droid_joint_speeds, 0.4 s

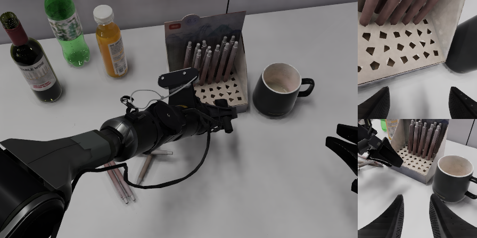R joints -41 70 -13 -96 -65 40, 244 -259 169, 74 57 -36, 61 -79 -1, 25. L joints -45 121 -75 -65 5 26, 372 -82 70, 44 -56 -70, -26 -82 50, 59. Camera 13 38 697, 49 -7 -87, -13 -99 0

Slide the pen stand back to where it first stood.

[0.00, 0.00, 0.00, 0.00, 0.00, 0.00, 0.75, 0.08, 0.05, -0.17, 0.57, 0.36, -0.56, 0.39]
